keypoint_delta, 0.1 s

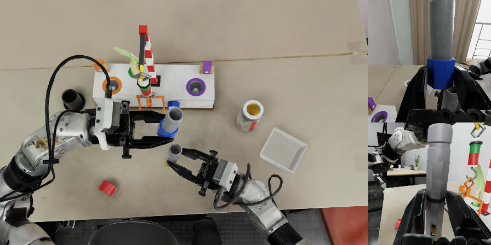R -16 733 151, -88 -25 39, 40 1 91, 25. L -28 619 176, 100 -4 0, 0 -5 -100, 32. Camera 924, 0 96 29, 100 0 0

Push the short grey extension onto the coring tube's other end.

R500500500510500523490499477 L515504493499499519501494456
